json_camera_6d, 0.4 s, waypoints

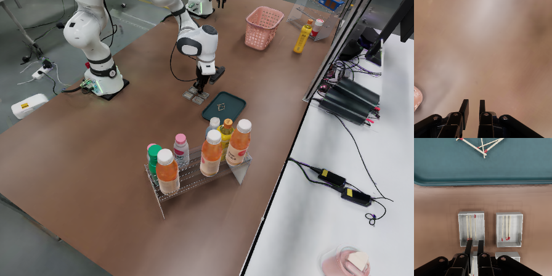R -36 -260 1243, -14 55 82, -53 66 -53, 9. L 79 -761 1298, -6 65 76, -99 6 -14, 18. Camera 884, 6 -59 -81
{"right": {"position": [-0.036, -0.260, 1.243], "rotation": [0.840, 0.506, -0.198, -0.525, 0.662, -0.534], "gripper": 0.009}, "left": {"position": [0.079, -0.761, 1.298], "rotation": [0.136, 0.758, -0.638, -0.989, 0.063, -0.136], "gripper": 0.018}}

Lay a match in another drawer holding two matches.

{"right": {"position": [-0.029, -0.276, 1.218], "rotation": [0.802, 0.549, -0.234, -0.581, 0.628, -0.518], "gripper": 0.010}, "left": {"position": [0.079, -0.761, 1.298], "rotation": [0.137, 0.758, -0.638, -0.989, 0.063, -0.136], "gripper": 0.018}}
